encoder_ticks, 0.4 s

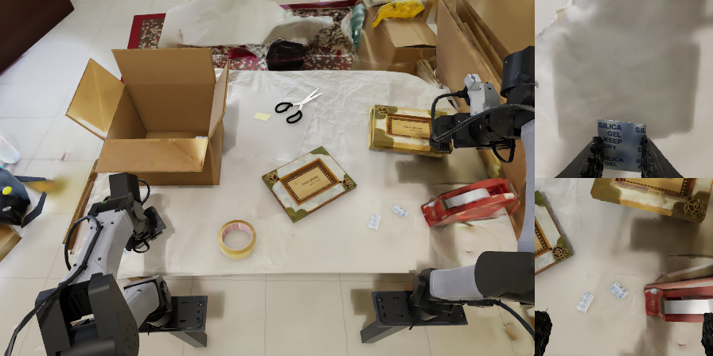R joints -12 77 99 -85 -7 -12, 274 -349 306, 45 3 -89, 2 -100 -2, 94. L joints 14 61 32 -46 -2 -22, 190 361 47, 24 9 -97, 57 -82 7, 24. Camera -162 49 844, 55 0 -84, -2 -100 -1
1907,2927,3171,1080,1972,1910,94,2204,2737,2407,1526,2029,1799,24

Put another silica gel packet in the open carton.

1907,2927,3171,1080,1972,1910,94,2229,2614,2486,1355,2061,1756,18
